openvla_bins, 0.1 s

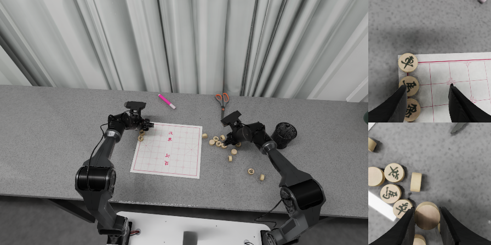R 216 69 975, -16 22 96, 84 -49 25, 25. L -188 11 1014, 23 9 97, 97 9 -23, 41. Camera 905, 0 -57 -82

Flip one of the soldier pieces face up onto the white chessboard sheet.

126 122 130 139 127 137 46 133 131 124 122 133 116 105
